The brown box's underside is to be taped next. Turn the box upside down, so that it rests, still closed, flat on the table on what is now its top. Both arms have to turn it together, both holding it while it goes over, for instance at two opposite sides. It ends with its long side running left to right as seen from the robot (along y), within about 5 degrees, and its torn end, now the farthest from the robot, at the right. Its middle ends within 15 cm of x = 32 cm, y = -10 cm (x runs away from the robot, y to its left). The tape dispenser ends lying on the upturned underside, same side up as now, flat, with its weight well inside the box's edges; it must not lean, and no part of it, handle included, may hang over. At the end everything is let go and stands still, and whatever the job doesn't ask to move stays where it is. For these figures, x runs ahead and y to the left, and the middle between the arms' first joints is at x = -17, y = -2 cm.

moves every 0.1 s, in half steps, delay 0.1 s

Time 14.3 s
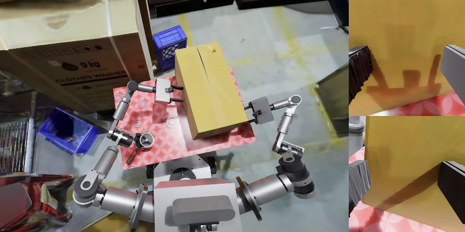C573 R594736316411540478462461584072e642729269 L509728352594535498498499400072e413713288

R485500475496500502500
R485500475 L500500500500498500500e488500499
R485500475498502502500e500510474 Le486500499
R485500475e500510474
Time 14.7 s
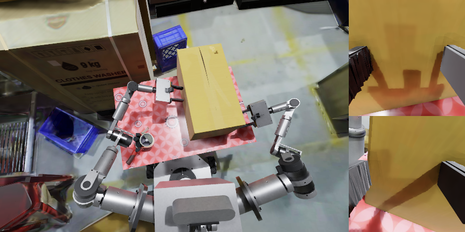C573 R591736311411539478463463585072e640732265 L509728352594534499499499400072e412713287

R487502475496500502500 L498500498
R491502483
R489500483
R487500479498502500500
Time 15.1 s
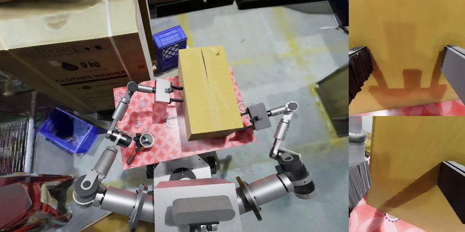C573 R588736306410538478463464586072e639734260 L509728351594535499499499400072e411714287

R485500477 L500500500500498500500
R483500477498500502500
R483500477496500504500
R483500477
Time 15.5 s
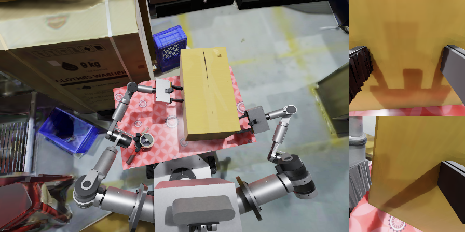C573 R585736302410536478464465586072e637736256 L509728351594535500500499400072e411714287

R483500475
R489500483
R487500485498502502500 L498500500498498500500
R483500481 L496500502
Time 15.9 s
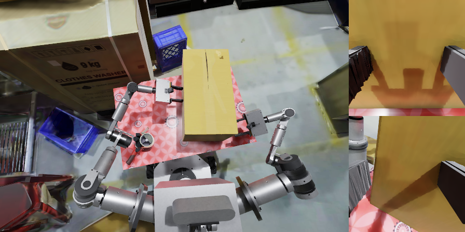C573 R582735297409535478465466587072e635738252 L508728351594535500500500400072e411714287

R483500479496502502500 L494500502
R483500479 L494500500
R481500479498500502500 L494500500
R481500477 L494500502
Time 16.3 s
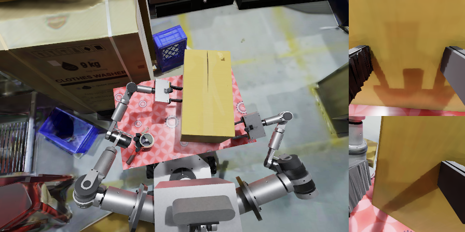C573 R578735293408534478467467588072e632739248 L507728351594535500500499400072e410714287

R481500477496502502500 L496500502
R487500485
R487500485 L496500502500498500500
R483500483498500502500 L494500502
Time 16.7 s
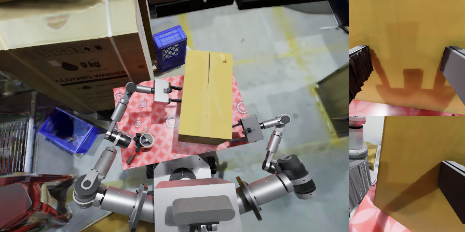C573 R574735289408533478468468589072e629741243 L506729352594535501501499400072e410715286

R479500481 L496502500
R479500481496502502500 L498500502
R479500479 L496500504
R479500479 L496500502498498500500
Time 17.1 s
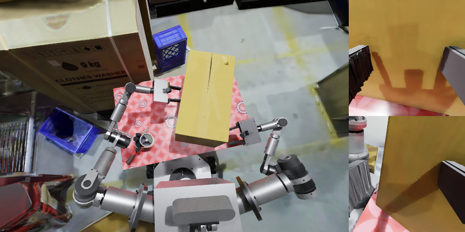C573 R571735285408531478468470590072e626741240 L505729352594535501501499400072e409715286

R479498481498502502500 L496500502
R487498487
R487500487498500502500e503500484 L498500502
R481500485496500502500e501500478 L498498504
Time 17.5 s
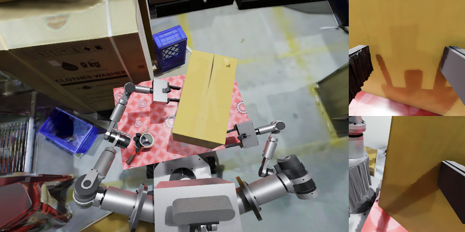C573 R567735282407530479470471591072e624742235 L505729352594535501502498400072e409715286

R479500483 L498498504
R477500483498502502500 L498500504
R477500483496502502500 L498500504500498500500
R477500483
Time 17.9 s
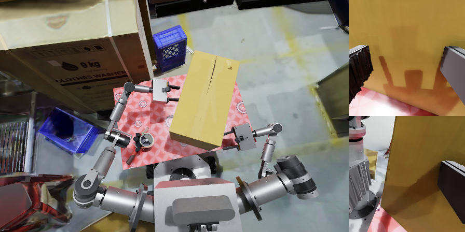C573 R562735277406528479471473592072e623742230 L504729353594535502503498400072e409715286

R477498483498502502500e506498472 L498500502
R487500489e517496477
R485502487496502500500 L500498504
R479500487 L500500506
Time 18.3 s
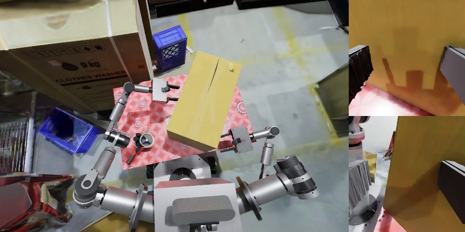C573 R558735275406527480472474592072e623742226 L504729354594535503504498400072e408715286

R475498486498502502500 L502500506500498498500
R475498488496502504500e509496477 L502500504
R475498486e517496477 L500498504
R477500485498502502500 L500498504
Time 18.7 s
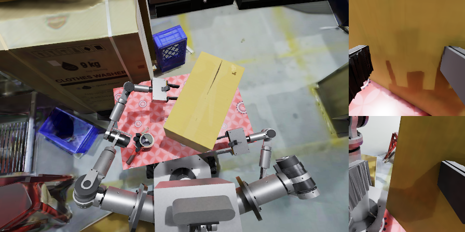C573 R552735272405526480474476593072e622741221 L503729355594534504505498400072e409714287

R475500484496502502500 L502500504498498500500
R485500491
R482500493e521496487 L502500502
R476498493498502502500e525494483 L504500506
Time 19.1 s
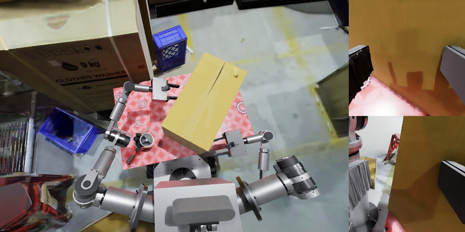C573 R549735270405524481475477594072e621741219 L504729356594534504505497400072e409714287

R475500486496502502500 L504500506
R475500490 L504498506
R475500490498502502500 L504498506
R473498490496504502500e515494485 L504498506500498500500
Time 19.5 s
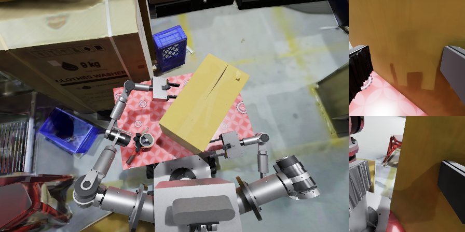C573 R543735268404523482477479595072e623740216 L504729358594534504506497400072e410713288

R473498490e523494487 L504500506
R485502489498500500500
R482500497498502502500 L506498504
R476500499498502502500e508498496 L508498506
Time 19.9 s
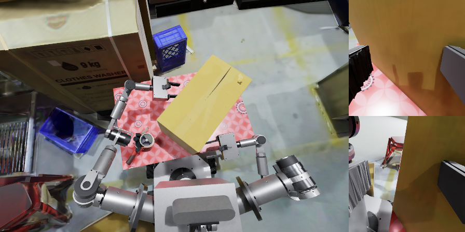C573 R538735267404522483479481596072e624739213 L505729359594534505507497400072e410712289

R474498498496502502500e516498499 L508498508
R476500495496502502500 L506500506500498500500
R476500499 L506498506
R478498499498502502500 L506500506
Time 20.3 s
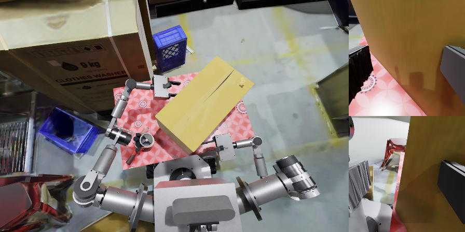C573 R533734266403520484481483597072e625739213 L506729361594534506508498400072e412711290

R482498499e518498501 L506500506
R484498499498502502500e526498504 L506498504
R486502495 L504500502
R488500499 L504500502
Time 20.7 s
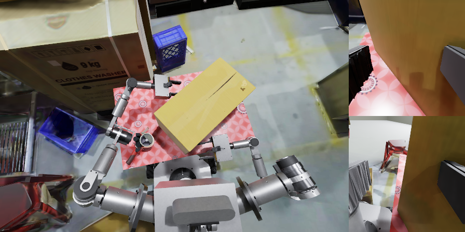C573 R529734266403519485482484597072e626739213 L507729362594534506508497400072e413709290

R490500501500502502500 L504498502
R490500501e514498503 L504498504
R490498501e519500509 L506500504498498500500
R490500499498500500500 L506500502
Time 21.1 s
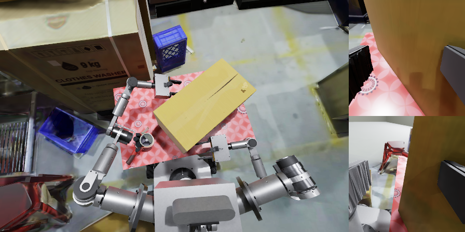C573 R526734266403518486483484597072e626739213 L507729363594534507508497400072e414709291

R492500502 L504500502
R492500502
R492498502 L504500502
R494498502500502502500e516500505 L504500502
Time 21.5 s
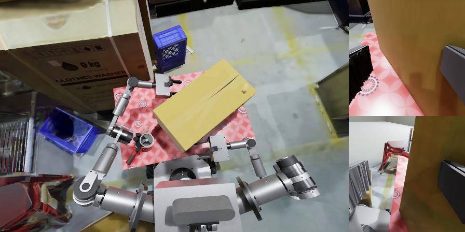C573 R525734266403518486484485597072e627739214 L508729364594534507509496400072e414708291

R496500502e520498505 L504498502
R496502500
R494500502
R496500502498502500500 L502500500
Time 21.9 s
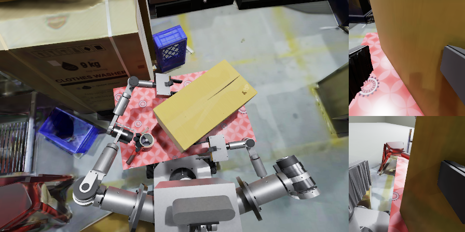C573 R523734266402517487484485598072e628739215 L508729364594534507509496400072e415707292

R496500502 L502500502
R496498502 L502500502
R496500502e512500509 L504498500
R494500502e512500509 L502498502
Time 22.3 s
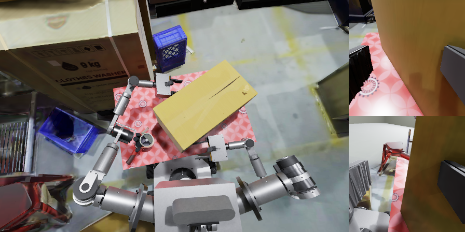C573 R523734266402517488485486598072e628739215 L509729364594534507509496400072e415707292

R496500500 L502500502
R496498502
R496500502 L502500500
hold
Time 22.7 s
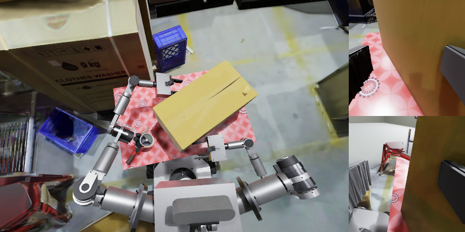C573 R522734266402517488485486598072e629740216 L509729365594534507509496400072e416706292

hold
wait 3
R510504505500502502500 L492500498
R519510509502502504500 L484502495500500498500
R521514509 L482502495500500496500
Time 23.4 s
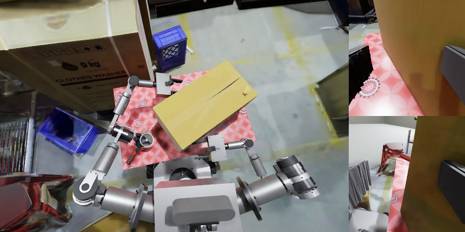C573 R522734266402515488486485598072e629739215 L509729365594534507509497400072e415707292

R521514511502502502500 L482502495
R519510509 L484504497
R521510509502502502500 L482504497500500498500
R523510511 L480502497
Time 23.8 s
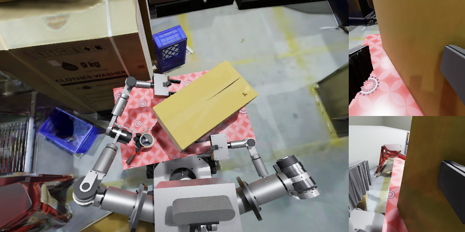C573 R527735269401513489487483598072e631739214 L506728363595532506508496400072e413709291

R523512511502500502500 L480504495500500498500
R523510511504500502500 L480504497500500496500
R523510509504502502500 L480504497
R525510510 L480502497
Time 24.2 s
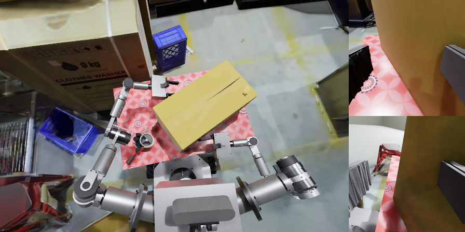C573 R532738272401512491488479597072e634738214 L502729361595530505507496400072e410711289

R523510509502500502500 L480502495502500498500
R519508509 L482502497
R519508509502502502500 L484504497
R523508509 L482502497500500498500
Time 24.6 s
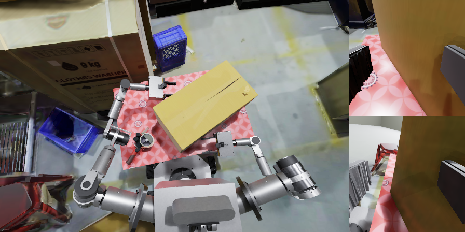C573 R537740275401510492490477597072e636737214 L498729360596529506507497400072e407713288

R525508510502502502500 L480504497
R525506512504502502500 L478504497500500498500
R525506512502500502500 L480504495
R525506512502500502500 L480502495500498498500
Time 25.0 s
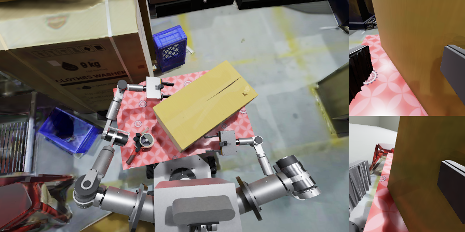C573 R542741277401508493491475596072e637737214 L494730359596527505506497400072e405714287

R525506512504502502500 L480502497
R522506507 L482504497500500498500
R522504507502500502500 L482504497
R523504509 L482504497
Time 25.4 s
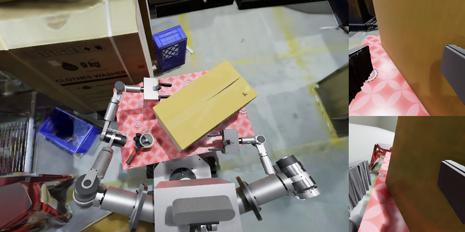C573 R546742279400507494493472596072e639736215 L491730358597526506507497400072e403715285

R525504512502502502500 L480504495500500498500
R525502512 L480502495
R525502512504502502500 L480504497500500498500
R525504512 L480504497
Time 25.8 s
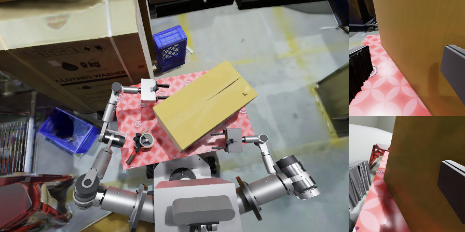C573 R552743281400505495494470595072e641736216 L487730357597524505506497400072e401717284

R525504512502502500500 L480502495500498498500
R521502509 L482502495
R520500507502500502500 L484504495
R523500509504500502500 L482504495500500498500
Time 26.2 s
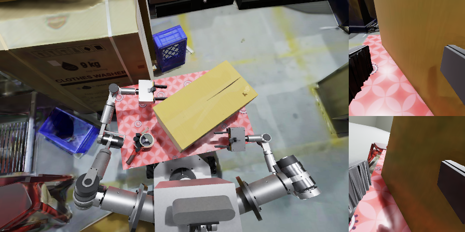C573 R557743283400504497495468595072e643735216 L484731356597523506507497400072e398718282

R525502512 L480504495
R525502512502502500500 L480504495
R525500512504502502500 L480504495500500498500
R525500512 L480502495
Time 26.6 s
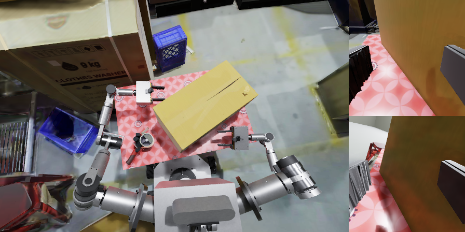C573 R562744286400503498497466594072e644735218 L480731355597522506506497400072e396719281

R525500512502502500500 L480504495
R519500509 L484504495500498498500
R521500509502502500500 L484502495
R525498512 L482504493
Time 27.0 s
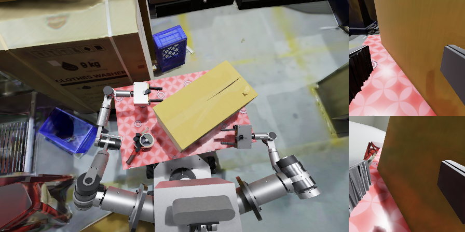C573 R568743289400503499498463593072e646734219 L476732353598520506507497400072e394720278

R525498512502502502500 L480504493
R523500511 L480504493500498498500
R523500511504500500500 L480504493
R525498514 L483504491
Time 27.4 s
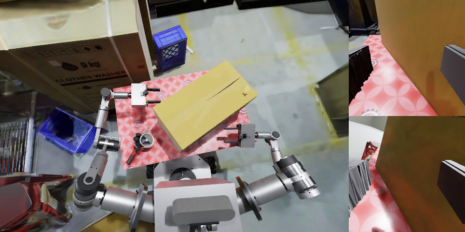C573 R572743291400502500499462593072e648734221 L473732352598519507508497400072e392722277

R525498514502502500500 L482504493500500498500
R521498509 L484504495
R521498509502502500500 L484502493
R523498513 L483502491502498498500
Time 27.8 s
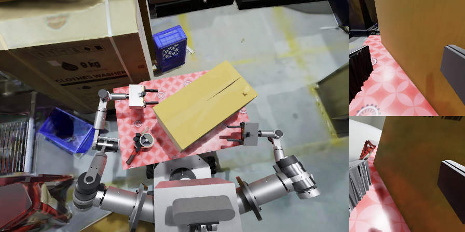C573 R577743293400502501501460592072e650733223 L470733350598518507507497400072e390723275

R523498513502502500500 L483504489
R523498513 L483506489
R525498514504500500500 L483504491500498498500
R525498514 L483502491
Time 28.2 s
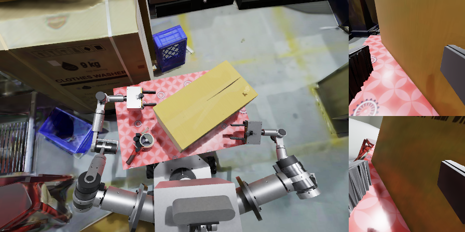C573 R582743296400502502502458591072e652732225 L466733348598517508508498400072e388724272

R523498513502502500500 L483504489
R519498511 L487504491
R519498511502502498500 L487504491500498498500
R523496513 L487502489
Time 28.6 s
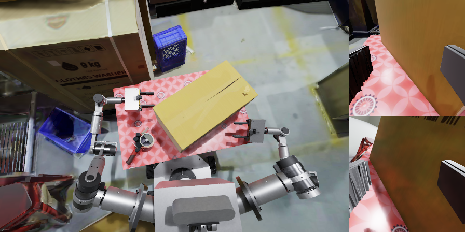C573 R587742299400502504503457590072e654731227 L463734346598516509509498400072e386725269

R525496516502502500500 L485504485
R523498515504502500500 L485504485500498498500
R521498513 L487504487
R523498515502502498500 L487504487
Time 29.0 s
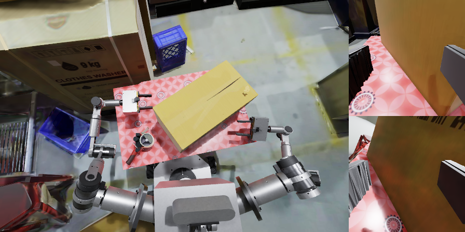C573 R592742302400502505504455589072e656730230 L460734343599514510510498401072e384727265

R523498515 L485504487
R519498511 L487504489500498498500
R517498513502500498500 L491504487e503512482
R521498517504502498500 L491504483
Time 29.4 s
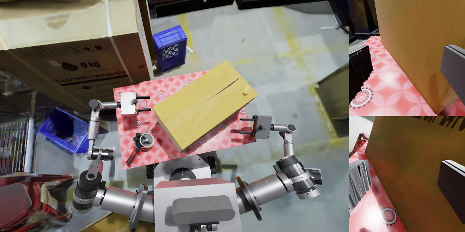C573 R597741306400503506504453588072e658729233 L457734340599513511511498401072e383729261

R523496517 L493504484500498498500
R523498515502502498500 L491504483
R521498517 L491504483500498500500
R521498517502500498500 L491504483
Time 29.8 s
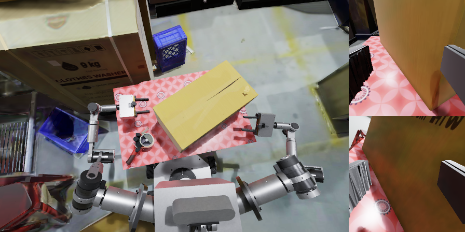C573 R601741309400504508505451587072e659728236 L456735336599512511512498401072e382731257

R521496517504502498500 L493504482500498498500
R519498513 L493504486
R517500515502500498500 L495504486500498500500
R517498519 L499502484502496500500
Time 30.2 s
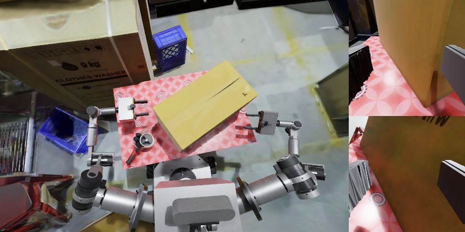C573 R606740312400505509505449586072e661727239 L454736333599511513513498401072e381732253

R519498521502502498500 L499504480
R519498519502502496500 L499506480
R519498519502502496500 L499504482500498498500
R521498521 L497504482
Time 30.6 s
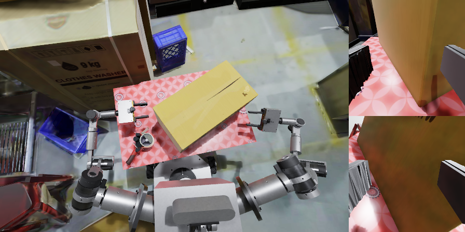C573 R610740317401506510505447585072e662725244 L455736329598511514515499401072e381734248

R519500519502502498500 L497506482500496500500
R515498517 L499502484
R513498517502500496500 L501504484
R515500521 L503504482500498500500
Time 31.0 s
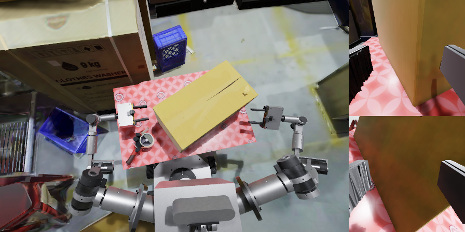C573 R614739321401507512506446584072e664724247 L454736325598510516516500401072e381736243

R517500523502502496500 L505504480
R515500525504502496500 L505504480500498500500
R515500523502502496500 L505504482500496500500
R515500525502502496500 L503504482
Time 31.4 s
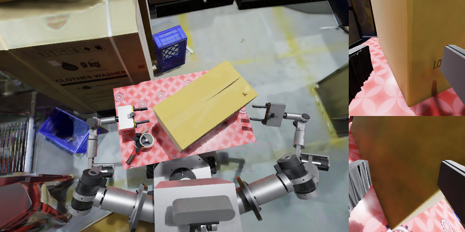C573 R617739326401510513505443582072e665722252 L455736322598509518519500402072e382737238

R515500523502500496500 L503504480500498498500
R511498519 L503504486
R509500521502502496500 L505504486
R507500524502502494500 L507502484500496500500
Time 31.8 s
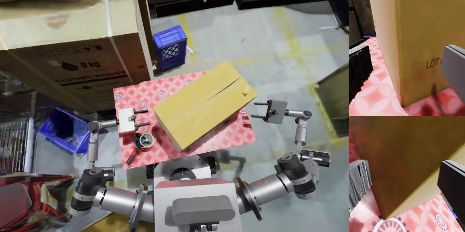C573 R620739331402512514504442581072e665720257 L456737318598509520520499402072e382738233

R508500527502502494500 L509502483
R508500529502500494500 L509504481
R506502526502500496500 L507504482500498500500
R506500528502502496500 L507504482502496500500
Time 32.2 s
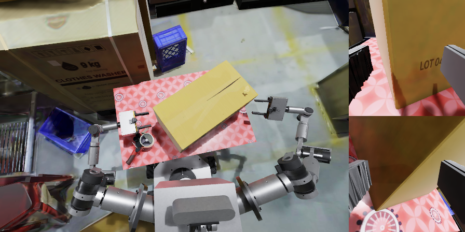C573 R621740337403516515503440580072e665717262 L458737315597508522522500402072e384739228

R506500526502502494500 L509504483
R505500522 L507504486
R501500522502500496500 L507502486500498502500
R496500526502500494500 L509502485
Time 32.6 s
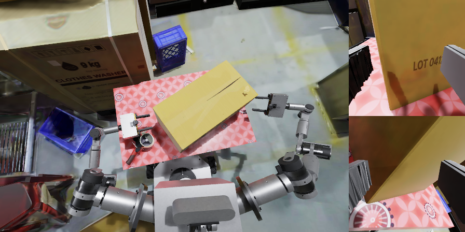C573 R622740342403519516501439579072e665715267 L460738312597508523523501403072e385740223

R496500528502500494500 L511504485500496500500
R496500526502502494500 L511504485
R496500526502502494500 L511504483
R496502526502500494500 L511504485500498500500
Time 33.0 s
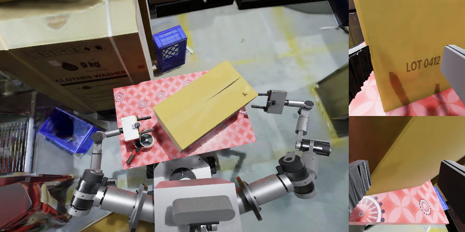C573 R622741347404523518499437578072e664714271 L462738308596508525525501403072e387740219

R496502528502500494500 L511504485e492494473
R497500524 L509502487500498500500e485492479
R493498522500500496500 L509504485502498502500
R489500523502500494500 L509504485
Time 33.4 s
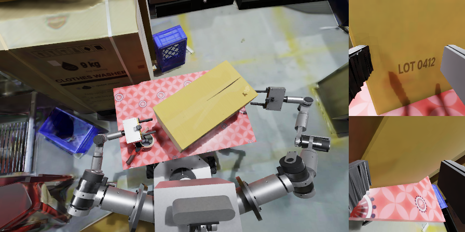C573 R621741353405526518497436577072e663712276 L464739305596508527527501404072e386739215

R489500523502500494500 L511504485500496500500
R489500523500502494500 L513504487
R486500525502502494500 L513504485500498500500e485490479
R487500523502500496500 L511504485502496502500e477488481
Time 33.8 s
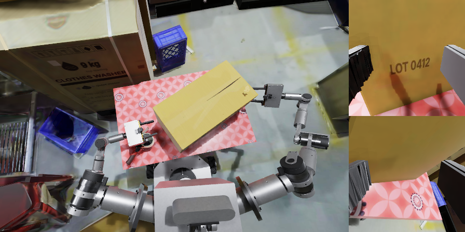C573 R619741358407531520495435576072e661710279 L467739302595508529529501404072e388739210

R486500525500500496500 L511506483
R489500521500500494500 L511506487
R487498517 L509504488500498500500
R485500519500500496500 L511504487e489490481
